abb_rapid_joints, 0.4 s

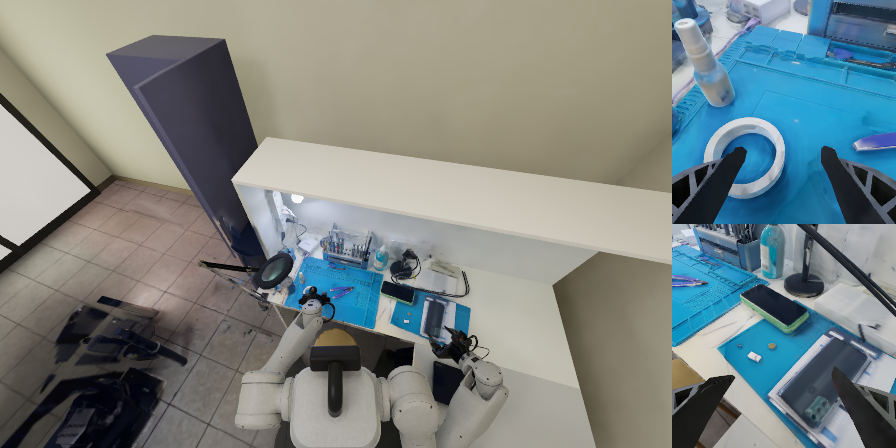R joints -124 -79 154 -122 -1 29 80, 254 -412 150, 76 27 -58, 35 -94 2, 82. L joints 85 -71 -58 -108 -55 41 57, 481 119 44, 72 5 -69, 7 -100 -1, 64. Camera -72 -26 1251, 64 3 -77, 0 -100 -3
T_ROB_R: MoveAbsJ [-124.1,-79.2,153.8,-121.9,-0.6,28.6,80.1], vmax, fine, tool0;
T_ROB_R: g_MoveTo 82.2;
T_ROB_L: MoveAbsJ [85.3,-71.3,-58.0,-107.8,-55.1,41.5,56.6], vmax, fine, tool0;
T_ROB_L: g_MoveTo 63.6;

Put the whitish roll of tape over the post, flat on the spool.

T_ROB_L: MoveAbsJ [84.5,-71.2,-57.6,-105.7,-54.8,40.0,55.8], vmax, fine, tool0;
T_ROB_L: g_MoveTo 25.6;
